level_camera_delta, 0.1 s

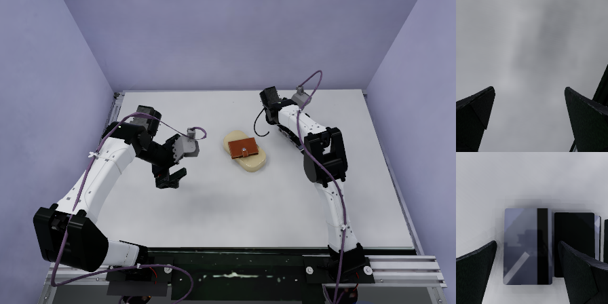R 240 850 670, 62 61 49, 62 0 -78, 75. L -181 717 381, 52 85 10, 21 -1 -98, 85. Camera 885, -2 84 53, 100 2 0

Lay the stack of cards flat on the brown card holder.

R500500500500500500464 L500500500500500500501
